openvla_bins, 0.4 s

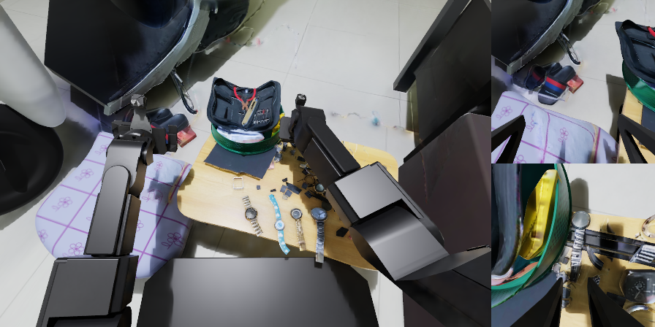R 141 -82 707, -8 16 98, 99 15 5, 25. L -251 -93 593, -10 -45 89, 99 6 14, 99. Base. Camera 626, 0 -51 -86

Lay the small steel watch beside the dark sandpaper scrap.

136 108 145 127 129 135 65 128 128 128 128 128 128 253 128 128 128
